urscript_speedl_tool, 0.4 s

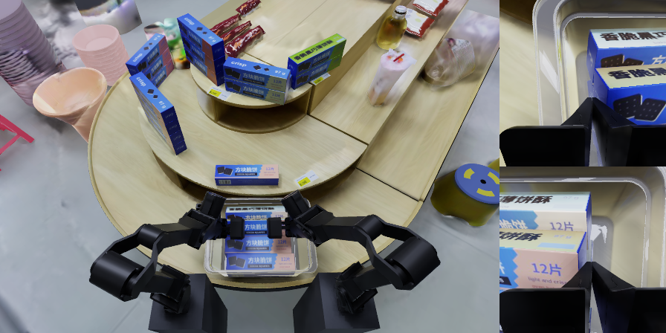R 115 896 360, -15 91 39, 99 13 8, 0. L -115 899 360, 17 90 40, 99 -15 -8, 0. Camera 1009, -2 83 55, 100 2 0

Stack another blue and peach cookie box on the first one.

speedl(in_tool([0.011, -0.016, -0.017, -0.05, -0.01, 0.01]), a=5) # right
rq_move(255) # right
speedl(in_tool([0.009, 0.016, -0.017, 0.02, 0.00, 0.00]), a=5) # left
rq_move(255) # left
